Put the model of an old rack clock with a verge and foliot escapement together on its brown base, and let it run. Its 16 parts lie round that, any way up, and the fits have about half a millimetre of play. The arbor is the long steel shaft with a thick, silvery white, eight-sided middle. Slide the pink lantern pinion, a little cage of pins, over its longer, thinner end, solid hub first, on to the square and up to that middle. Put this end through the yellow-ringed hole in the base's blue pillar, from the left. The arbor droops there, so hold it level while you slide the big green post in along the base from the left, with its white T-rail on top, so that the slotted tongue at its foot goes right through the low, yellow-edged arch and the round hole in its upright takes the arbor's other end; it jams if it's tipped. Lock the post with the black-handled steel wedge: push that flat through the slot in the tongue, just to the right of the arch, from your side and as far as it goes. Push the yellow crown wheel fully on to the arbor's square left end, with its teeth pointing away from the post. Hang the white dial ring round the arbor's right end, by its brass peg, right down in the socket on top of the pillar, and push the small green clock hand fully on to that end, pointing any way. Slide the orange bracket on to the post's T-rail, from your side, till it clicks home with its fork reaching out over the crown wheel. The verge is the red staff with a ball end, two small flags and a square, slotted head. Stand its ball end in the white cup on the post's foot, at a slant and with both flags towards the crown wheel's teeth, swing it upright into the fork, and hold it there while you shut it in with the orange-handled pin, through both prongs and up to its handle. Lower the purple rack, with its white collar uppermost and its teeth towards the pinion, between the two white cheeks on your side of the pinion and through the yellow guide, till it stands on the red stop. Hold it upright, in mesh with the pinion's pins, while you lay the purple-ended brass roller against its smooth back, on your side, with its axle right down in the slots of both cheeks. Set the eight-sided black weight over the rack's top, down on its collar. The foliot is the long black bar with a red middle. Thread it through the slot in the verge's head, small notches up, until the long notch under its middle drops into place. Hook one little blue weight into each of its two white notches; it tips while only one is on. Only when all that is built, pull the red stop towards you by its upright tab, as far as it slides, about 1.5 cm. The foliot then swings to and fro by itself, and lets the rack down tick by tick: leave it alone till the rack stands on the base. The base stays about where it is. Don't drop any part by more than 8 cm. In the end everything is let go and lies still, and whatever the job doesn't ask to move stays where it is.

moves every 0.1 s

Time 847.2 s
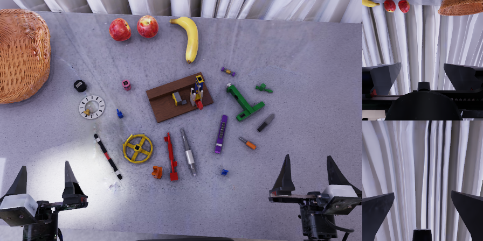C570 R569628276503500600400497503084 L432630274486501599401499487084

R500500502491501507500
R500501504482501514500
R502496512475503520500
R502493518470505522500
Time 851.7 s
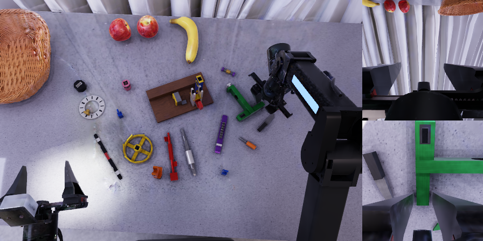C570 R568689330500600501446499584026 L432630274486501599401499486084

hold
hold
R500501499500500500481
R500501499500500500481
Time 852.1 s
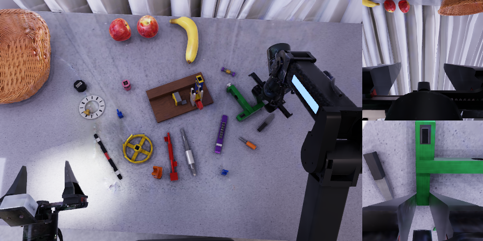C570 R568689330500600501446499584016 L432630274486501599401499486084

R500500501500500500490
R500499501500500500491
R500500500500500500491
R500500500500500500491
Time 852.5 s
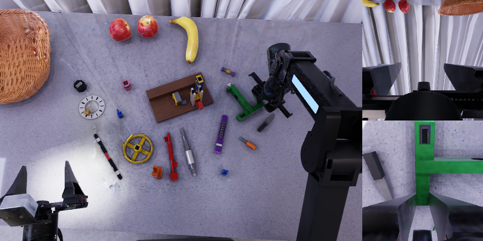C570 R568689330500600501446499584016 L432630274486501599401499486084

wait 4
R499486496499499500490
R499473493497498501490
R497453496503493501490
R495439503511489502490
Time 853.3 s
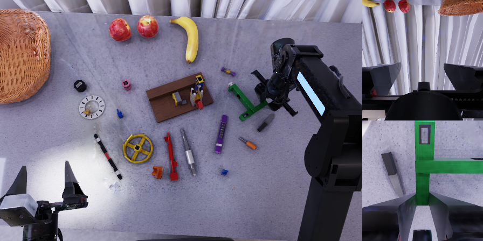C570 R569682328501600499445501583016 L432630274486501599401499486084

R491434495519482502490
R488436484522477501490
R475451491526471498490
R462464506530467496490
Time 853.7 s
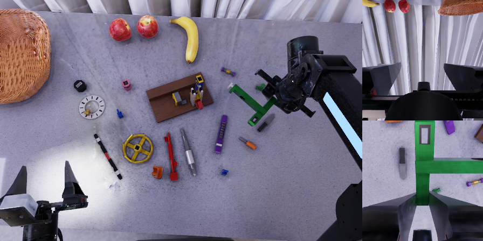C570 R565659322499597526422482561016 L432630274486501599401499486084

R448477518531466494490
R443479522531466494490
R438477523532467494490
R435474521533468494490
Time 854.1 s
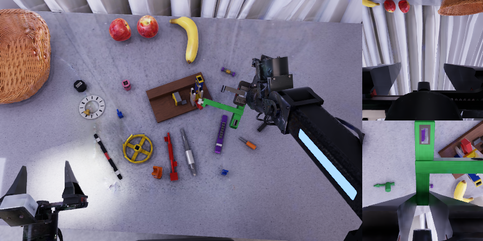C570 R544656325488584553404477515016 L432630274486501599401499486084

R430470516534469495490
R427467511535470496490
R426463504536471497490
R425460498537471498490
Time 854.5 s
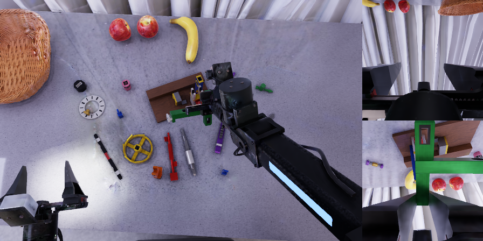C570 R518651325468562572405486471016 L432630274486501599401499486084

R426456492538472499490
R426452486539473501490
R427453483541474502490
R428456480541475503490
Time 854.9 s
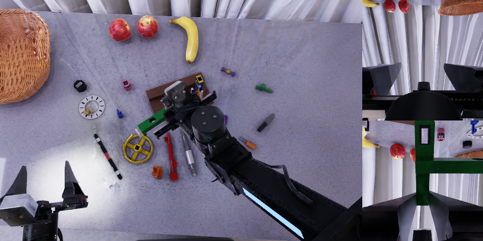C570 R492641319444531577421507439016 L432630274486501599401499486084

R433475493538478503490
R438491507535482504490
R453514515528488503490
R464525515521492502490
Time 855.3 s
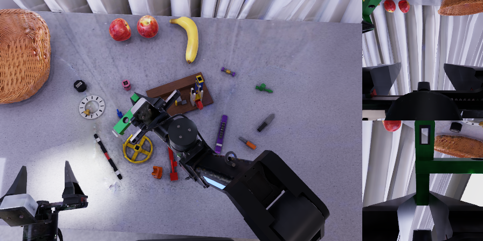C570 R473646321430507571433527431016 L432630274486501599401499486084

R473527506513495502490
R478525496506497502490
R486507494504498503490
R492492496504498503490
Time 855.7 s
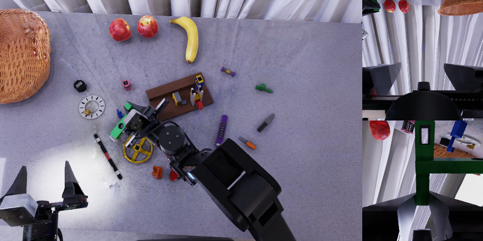C570 R465661322427505569436533430016 L432630274486501599401499486084

R497484500505498504490
R499485500504499504490
R498485499504499504490
R497487499504499503490
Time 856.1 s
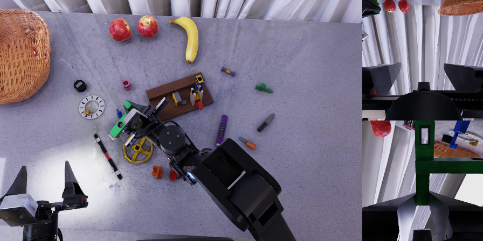C570 R465659322428503569436533431016 L432630274486501599401499486084

R497489499503499502490
R498492499
R499495499
R499497499
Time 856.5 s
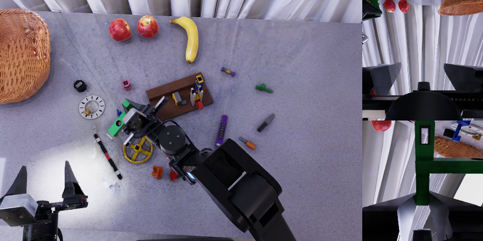C570 R465657322427500569435533431016 L432630274486501599401499486084

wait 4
R500502500
R500504500501500501490
R500507500
R500511500
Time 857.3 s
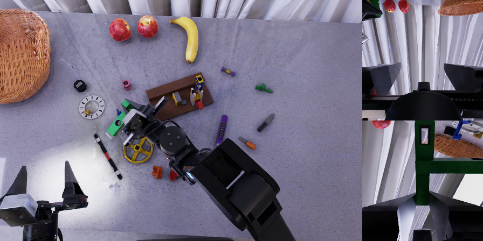C570 R464657322427498568435534432016 L432630274486501599401499486084

R500511500
R500510500
R500510500
R501511500
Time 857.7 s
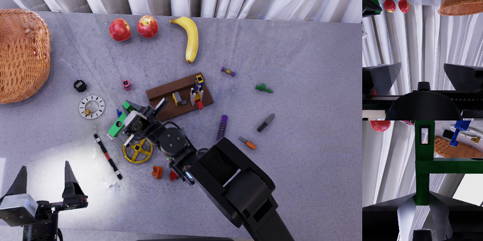C570 R464659322427498568435534432016 L432630274486501599401499486084

R501511500
R500511500
R500511500
R501512500
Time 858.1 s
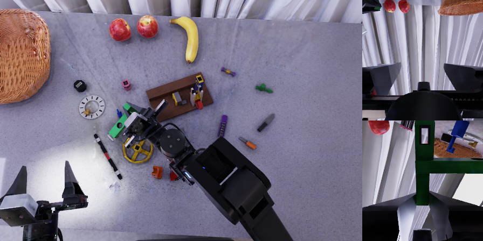C570 R464662322427498568435534432016 L432630274486501599401499486084

R501512500
R501510500
R501510500
R501510501
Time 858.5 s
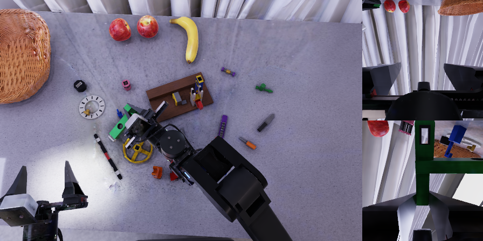C570 R464664322427498568435534432016 L432630274486501599401499486084

R501511500
R501511500
R501508501
R501506501
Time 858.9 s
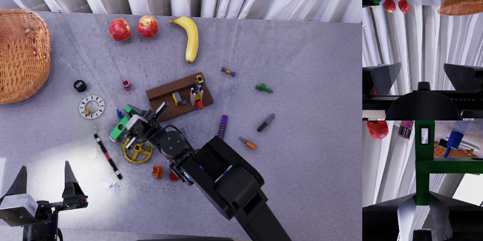C570 R464666322427498568435534432016 L432630274486501599401499486084

R501505500
R502505500
R502506500
R501504500
R501503500
